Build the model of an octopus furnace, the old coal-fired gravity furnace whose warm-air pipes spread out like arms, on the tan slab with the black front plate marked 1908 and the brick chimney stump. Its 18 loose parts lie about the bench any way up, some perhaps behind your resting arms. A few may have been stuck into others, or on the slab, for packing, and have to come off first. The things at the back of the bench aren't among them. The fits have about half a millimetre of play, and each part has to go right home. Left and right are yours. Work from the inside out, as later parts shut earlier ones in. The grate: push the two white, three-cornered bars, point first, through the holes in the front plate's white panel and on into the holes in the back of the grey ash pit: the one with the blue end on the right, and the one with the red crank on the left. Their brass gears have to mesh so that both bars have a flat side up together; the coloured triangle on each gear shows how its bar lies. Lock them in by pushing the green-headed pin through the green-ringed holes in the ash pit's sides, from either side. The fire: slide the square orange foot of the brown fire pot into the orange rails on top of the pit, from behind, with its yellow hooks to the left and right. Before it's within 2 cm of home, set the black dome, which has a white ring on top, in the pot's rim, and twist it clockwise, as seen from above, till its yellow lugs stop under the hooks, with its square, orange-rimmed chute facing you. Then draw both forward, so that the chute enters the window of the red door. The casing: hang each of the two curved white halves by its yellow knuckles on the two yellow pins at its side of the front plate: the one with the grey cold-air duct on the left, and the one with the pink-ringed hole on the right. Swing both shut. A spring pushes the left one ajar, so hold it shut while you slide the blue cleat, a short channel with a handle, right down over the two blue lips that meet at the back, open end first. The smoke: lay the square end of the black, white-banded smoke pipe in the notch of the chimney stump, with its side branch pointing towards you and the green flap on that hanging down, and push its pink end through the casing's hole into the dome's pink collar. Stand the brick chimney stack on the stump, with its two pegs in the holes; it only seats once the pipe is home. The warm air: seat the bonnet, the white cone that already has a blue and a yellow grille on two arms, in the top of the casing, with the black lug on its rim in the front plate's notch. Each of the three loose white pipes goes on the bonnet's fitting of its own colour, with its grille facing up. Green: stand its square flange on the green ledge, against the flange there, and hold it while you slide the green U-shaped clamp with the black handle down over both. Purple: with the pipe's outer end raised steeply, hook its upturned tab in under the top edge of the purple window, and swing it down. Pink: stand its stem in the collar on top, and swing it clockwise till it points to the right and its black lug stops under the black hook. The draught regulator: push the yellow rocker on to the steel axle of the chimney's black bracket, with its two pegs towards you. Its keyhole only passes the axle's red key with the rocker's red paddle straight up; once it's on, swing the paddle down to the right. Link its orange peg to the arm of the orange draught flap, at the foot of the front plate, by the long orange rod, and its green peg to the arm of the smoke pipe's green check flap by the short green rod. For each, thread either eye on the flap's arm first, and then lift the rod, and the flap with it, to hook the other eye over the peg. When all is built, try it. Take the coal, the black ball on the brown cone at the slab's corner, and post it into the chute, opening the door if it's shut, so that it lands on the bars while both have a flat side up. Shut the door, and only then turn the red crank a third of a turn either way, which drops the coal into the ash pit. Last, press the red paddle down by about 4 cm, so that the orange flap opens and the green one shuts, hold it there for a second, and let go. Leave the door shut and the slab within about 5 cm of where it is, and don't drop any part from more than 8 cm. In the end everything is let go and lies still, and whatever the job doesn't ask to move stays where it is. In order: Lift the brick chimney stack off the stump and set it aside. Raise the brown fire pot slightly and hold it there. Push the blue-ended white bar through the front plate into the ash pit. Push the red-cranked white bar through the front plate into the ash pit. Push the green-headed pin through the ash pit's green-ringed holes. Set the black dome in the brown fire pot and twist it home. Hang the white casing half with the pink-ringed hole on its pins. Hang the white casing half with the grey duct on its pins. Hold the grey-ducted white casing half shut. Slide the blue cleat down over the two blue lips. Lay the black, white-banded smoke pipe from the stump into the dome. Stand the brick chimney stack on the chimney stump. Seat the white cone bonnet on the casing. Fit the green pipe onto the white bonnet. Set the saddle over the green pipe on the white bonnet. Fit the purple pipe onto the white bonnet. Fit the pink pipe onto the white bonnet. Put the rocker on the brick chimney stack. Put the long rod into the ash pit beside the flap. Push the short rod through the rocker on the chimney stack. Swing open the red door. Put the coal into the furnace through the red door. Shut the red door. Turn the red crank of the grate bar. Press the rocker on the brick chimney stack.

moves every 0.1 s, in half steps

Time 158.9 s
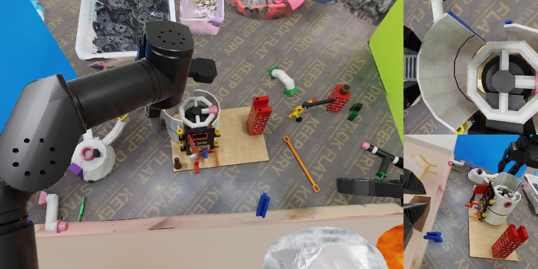C566 R572646291423559523564572528012e637611208 L472675351475597498511501401036e447591286

L506512504
L504508504e498518506
L502502502e494514504
L502508498
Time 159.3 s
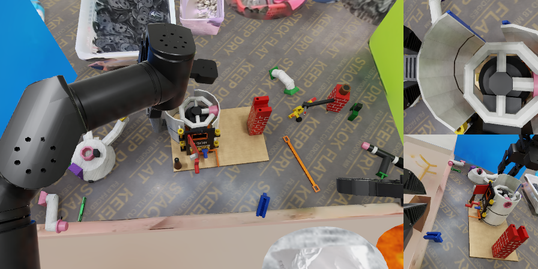C566 R572646291423559523564572528012e637611208 L472676352475597499511501401036e447594286

L502514498
L500512500
L500510500
L500512500e492522506
